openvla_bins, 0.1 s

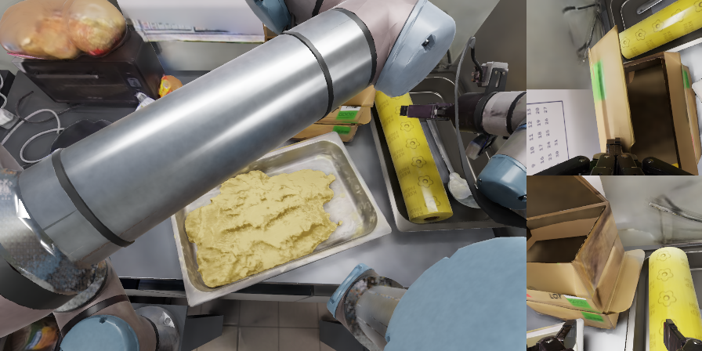R 365 -153 659, -33 -24 91, 94 -6 32, 87. L 142 -330 546, 14 -14 98, -18 97 16, 1. Camera 769, -3 -44 -90

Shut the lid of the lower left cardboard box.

128 128 128 128 128 128 255 128 130 129 128 128 128 1
